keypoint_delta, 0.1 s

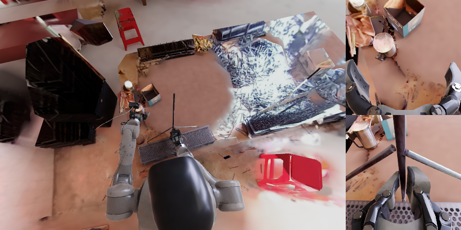R -18 1171 355, -34 26 91, 94 9 32, 10. L -255 1076 471, 9 58 81, 99 -1 -10, 126. Camera 1349, -2 93 38, 100 2 0

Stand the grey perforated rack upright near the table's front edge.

R504502494510496505492494499
